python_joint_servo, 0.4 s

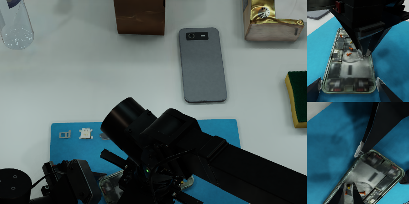R joints 45 119 83 -50 -2 -105, 278 -8 22, 3 11 -99, 49 86 11, 11. L joints -27 108 21 58 35 20, 275 52 13, 38 -83 -41, -91 -41 0, 73. Camera 3 0 860, 47 -2 -88, -1 -100 2
right.servo_j([0.784, 2.071, 1.447, -0.878, -0.038, -1.828])
right.gripper.move(0.011)
left.servo_j([-0.469, 1.882, 0.369, 1.014, 0.604, 0.350])
left.gripper.move(0.073)

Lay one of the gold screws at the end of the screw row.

right.servo_j([0.786, 2.090, 1.453, -0.877, -0.035, -1.817])
right.gripper.move(0.000)
left.gripper.move(0.061)
